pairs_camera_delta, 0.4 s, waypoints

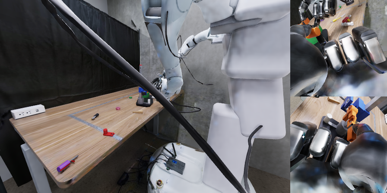R 48 -85 919, -65 26 -71, -3 -95 -31, 11, tips -18 -151 240, -19 -172 241, -5 -143 145, 21 -138 143, 37 -147 131. L 87 -51 803, -10 -59 80, 33 74 59, 13, tips -39 156 227, -40 180 226, -20 155 132, 0 156 130, 15 166 116. Camera 294, 0 -97 -26

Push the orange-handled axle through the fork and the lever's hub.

R: position x=-2 y=+2 z=-6 rotation rx=-0.2 ry=+0.1 rz=-0.1 grip=-11 thumb thumb_x=+0 thumb_y=+0 thumb_z=+0 index index_x=+0 index_y=+0 index_z=+0 middle middle_x=+0 middle_y=+0 middle_z=+0 ring ring_x=+0 ring_y=+0 ring_z=+0 | L: position x=+0 y=+0 z=+0 rotation rx=+0.0 ry=-0.1 rz=+0.0 grip=-13 thumb thumb_x=+0 thumb_y=+0 thumb_z=+0 index index_x=+0 index_y=+0 index_z=+0
